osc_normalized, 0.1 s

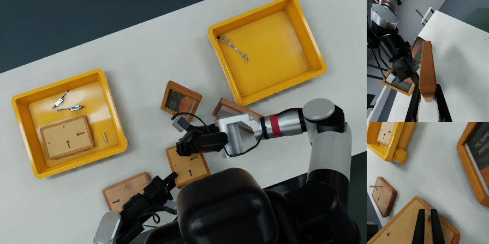R 247 18 48, 11 59 -80, 41 -76 -50, 6. L 142 72 94, 31 -91 -27, -67 0 -74, 21. Camera 253 -4 1294, 5 -1 -100, -34 -94 -1

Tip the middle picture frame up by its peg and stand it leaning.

[0.004, 0.001, 0.008, 0.000, 0.000, 0.000, 0.21, 0.001, -0.003, -0.001, 0.000, 0.000, 0.000, 1.00]
